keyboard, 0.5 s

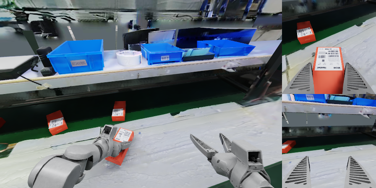R 289 440 297, -1 36 93, 100 -3 2, 119. L -107 587 371, 23 71 66, 94 0 -33, 104. Base. Camera 657, 0 58 81, 100 0 0

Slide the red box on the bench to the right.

L> d89 r2 w42 k1 e9 l1 x40
